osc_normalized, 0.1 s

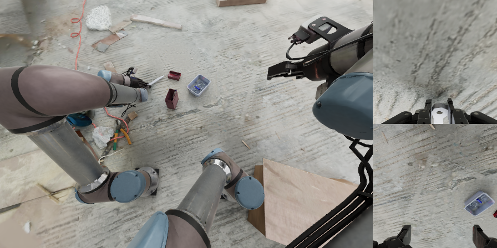R 378 -298 429, 49 -1 -87, -2 100 -2, 87. L 638 319 22, 46 -45 -77, 71 71 0, 25. Camera 79 -3 754, 34 4 -94, 5 -100 -2

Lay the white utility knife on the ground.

[0.000, 0.000, 0.000, 0.000, 0.000, 0.000, -0.99, 0.000, 0.000, -0.006, 0.000, 0.000, 0.000, 1.00]
